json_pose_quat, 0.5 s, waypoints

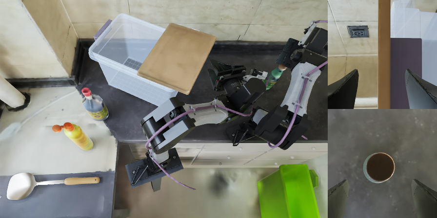R 166 -427 207, 51 -57 -64, -74 -67 0, 66. L 215 -80 271, 99 -12 -5, -5 -3 -100, 49. Camera -168 275 895, 40 -17 -90, -35 -94 2
{"right": {"position": [0.166, -0.427, 0.207], "rotation": [0.174, 0.827, -0.368, 0.387], "gripper": 0.066}, "left": {"position": [0.215, -0.080, 0.271], "rotation": [0.449, -0.490, 0.534, -0.523], "gripper": 0.049}}

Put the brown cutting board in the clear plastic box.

{"right": {"rotation": [0.174, 0.827, -0.368, 0.388]}, "left": {"position": [0.256, -0.041, 0.265], "rotation": [0.479, -0.515, 0.513, -0.493]}}
